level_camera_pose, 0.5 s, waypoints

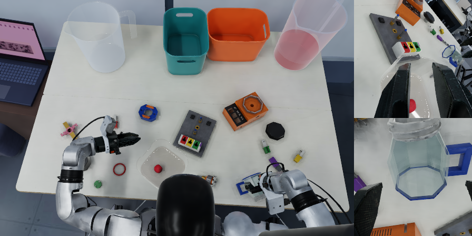R 284 903 169, -5 98 17, -97 -1 -24, 81. L -122 835 302, 92 26 30, 40 -63 -67, 20. Camera 990, 1 91 41, 100 -1 0
R571726292495598517403499476081 L470709326592526530540437433020

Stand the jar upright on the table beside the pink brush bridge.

R571726292495599516403499477082 L470709326592526530540437433022
